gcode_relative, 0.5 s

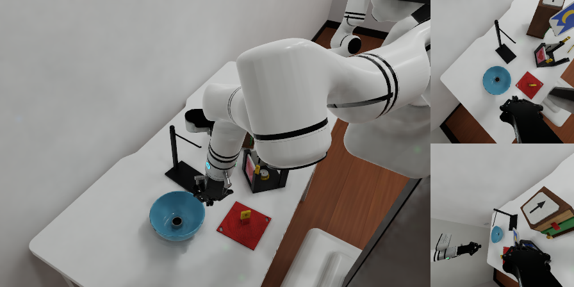R 324 -72 195, 43 74 -52, 8 -60 -80, 5. L 295 295 186, 20 -7 -98, -73 -68 -10, 3. Camera 53 686 799, 37 -63 -68, -85 -52 1

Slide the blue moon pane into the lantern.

T1 G91 G1 X-41.4 Y54.6 Z2.2 A-26.2 B10.7 C23.6 S0.0
